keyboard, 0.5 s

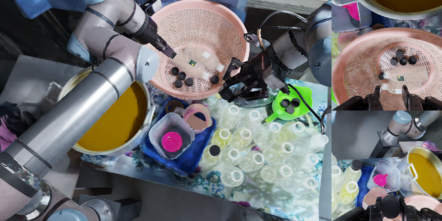R 107 617 247, -62 76 -19, -72 -46 53, 32. L -61 670 426, 45 89 1, -56 28 78, 40. Camera 928, -10 95 31, 99 10 0

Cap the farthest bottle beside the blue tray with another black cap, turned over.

R> d7 f51 s50 i8 l28 x32 L> a1 f111 w19 i1 e6 j19
